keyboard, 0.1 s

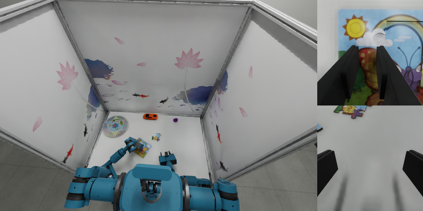R 80 1235 452, -13 63 77, 99 -1 17, 72. L -179 1276 563, 20 92 32, 85 0 -53, 19. Camera 1294, 1 76 65, 100 -1 0

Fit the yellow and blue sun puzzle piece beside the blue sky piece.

L> x3
